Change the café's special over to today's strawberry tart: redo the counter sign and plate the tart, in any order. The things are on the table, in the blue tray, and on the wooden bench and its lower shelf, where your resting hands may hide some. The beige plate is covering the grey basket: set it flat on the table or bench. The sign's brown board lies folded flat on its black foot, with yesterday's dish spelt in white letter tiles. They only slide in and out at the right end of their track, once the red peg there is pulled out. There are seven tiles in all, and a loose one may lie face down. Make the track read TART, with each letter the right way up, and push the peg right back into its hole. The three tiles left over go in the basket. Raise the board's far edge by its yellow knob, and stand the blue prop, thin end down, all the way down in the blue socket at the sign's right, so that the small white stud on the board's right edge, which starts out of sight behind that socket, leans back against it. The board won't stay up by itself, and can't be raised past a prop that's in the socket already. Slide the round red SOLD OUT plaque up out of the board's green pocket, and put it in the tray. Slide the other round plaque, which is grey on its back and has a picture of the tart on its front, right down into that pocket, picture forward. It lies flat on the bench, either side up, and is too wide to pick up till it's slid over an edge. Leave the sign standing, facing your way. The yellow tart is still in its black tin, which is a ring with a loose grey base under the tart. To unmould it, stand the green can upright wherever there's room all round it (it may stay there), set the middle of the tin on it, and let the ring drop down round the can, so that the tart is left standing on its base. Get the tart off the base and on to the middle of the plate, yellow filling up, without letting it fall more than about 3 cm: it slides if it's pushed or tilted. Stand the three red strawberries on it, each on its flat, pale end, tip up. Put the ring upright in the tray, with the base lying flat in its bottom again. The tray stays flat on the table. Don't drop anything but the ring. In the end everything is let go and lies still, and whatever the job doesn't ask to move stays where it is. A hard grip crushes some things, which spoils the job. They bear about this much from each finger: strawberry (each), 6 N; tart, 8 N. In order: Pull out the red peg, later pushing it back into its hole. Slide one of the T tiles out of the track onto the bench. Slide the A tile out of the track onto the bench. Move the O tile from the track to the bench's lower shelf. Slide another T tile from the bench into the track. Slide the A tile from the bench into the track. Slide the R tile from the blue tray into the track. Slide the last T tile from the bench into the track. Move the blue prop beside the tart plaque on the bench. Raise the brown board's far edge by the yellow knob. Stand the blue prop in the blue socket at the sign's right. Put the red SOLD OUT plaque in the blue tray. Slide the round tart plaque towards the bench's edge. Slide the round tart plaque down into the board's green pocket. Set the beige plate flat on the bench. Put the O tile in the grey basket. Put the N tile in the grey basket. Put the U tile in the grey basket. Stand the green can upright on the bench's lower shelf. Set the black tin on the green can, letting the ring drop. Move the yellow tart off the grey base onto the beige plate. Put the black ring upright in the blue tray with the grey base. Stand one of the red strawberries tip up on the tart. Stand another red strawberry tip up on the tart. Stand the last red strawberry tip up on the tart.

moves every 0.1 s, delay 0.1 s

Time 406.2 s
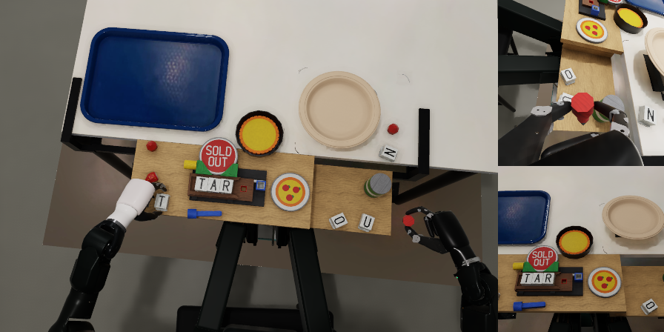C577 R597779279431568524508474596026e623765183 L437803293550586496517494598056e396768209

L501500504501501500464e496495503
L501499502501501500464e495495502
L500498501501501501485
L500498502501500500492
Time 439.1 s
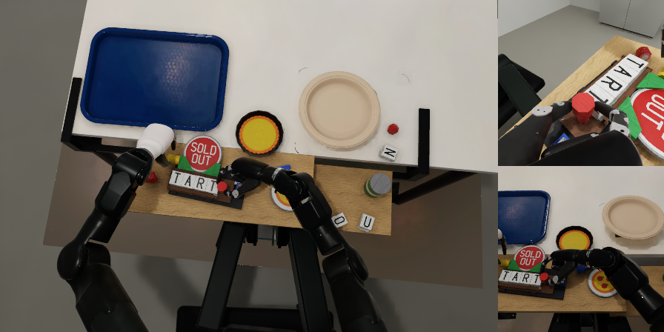C577 R480796303430553452446504584026e555771249 L444795324521595477518519597040e406752253

R500501500500499501516
R500501500500499501516
R500502500500500500510
hold
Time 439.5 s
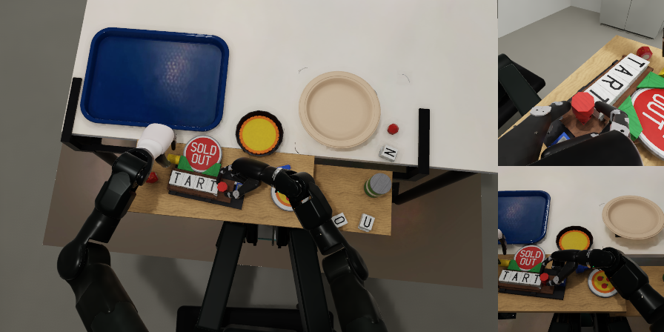C577 R480797303430552452445504584031e555771249 L444795324521595477518519597040e406752253

hold
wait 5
R501489500
R502477501
R506474503505497496509
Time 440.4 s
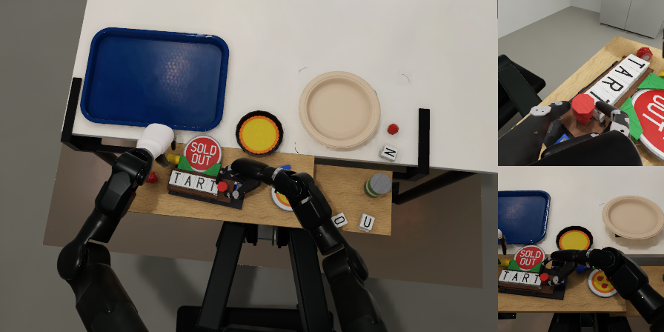C577 R480795302430552452445504584032e555771249 L444795324521595477518519597040e406752253

R511478505510494492509
R517484509513493488506
R521488511514493487500
R525492513514495486500
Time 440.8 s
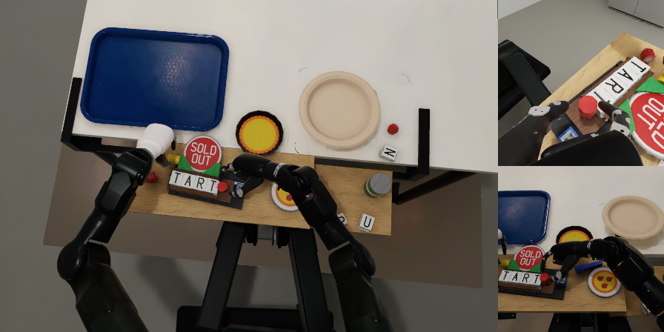C577 R484790303440565453440502580038e559768252 L444795324521595477518519597040e406752253

R528494513515497486500
R529497512514500485500
R530500511512502485500
R528501511511504485500
